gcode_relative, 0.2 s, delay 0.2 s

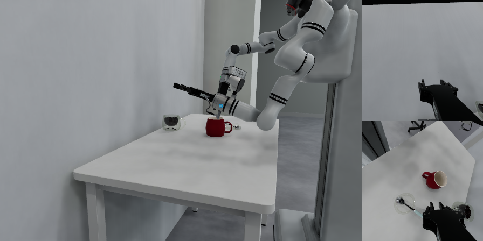R 410 -145 115, 17 39 -90, 77 51 37, 23. L 481 271 249, 95 -7 30, -3 -99 -12, 62. Camera 191 1197 307, 29 -94 -19, -95 -30 0

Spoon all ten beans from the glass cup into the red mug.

T1 G91 G1 X-1.6 Y-9.6 Z-4.1 A-3.1 B-1.2 C7.7 S23.9
